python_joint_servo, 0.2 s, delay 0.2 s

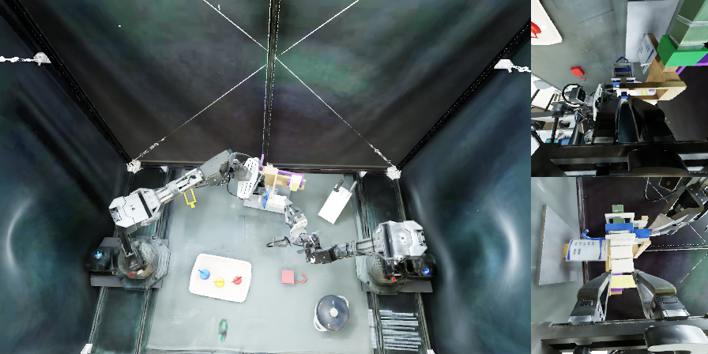R joints -1 10 44 66 -74 -120, 194 -81 185, 87 49 -1, 2 -1 100, 35. L joints 33 15 -19 162 -76 45, 211 3 248, -9 -45 -89, 98 -19 0, 12. Camera -205 21 1227, 44 -2 -90, 1 -100 3
right.servo_j([-0.011, 0.176, 0.770, 1.149, -1.291, -2.099])
right.gripper.move(0.035)
left.servo_j([0.574, 0.268, -0.339, 2.820, -1.319, 0.783])
left.gripper.move(0.012)

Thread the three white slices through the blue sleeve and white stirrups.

right.servo_j([-0.011, 0.176, 0.768, 1.150, -1.291, -2.101])
right.gripper.move(0.028)
left.servo_j([0.573, 0.265, -0.343, 2.821, -1.322, 0.781])
left.gripper.move(0.005)
